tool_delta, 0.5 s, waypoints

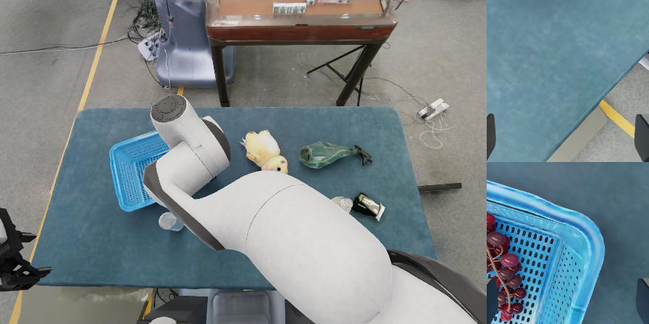R -154 692 253, -1 100 1, 62 1 -78, 85. L -487 559 -5, 2 100 2, 64 1 -77, 85. Camera 872, -3 93 36, 100 3 0

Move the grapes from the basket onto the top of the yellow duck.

R471409599498500471500 L495496502499497500500
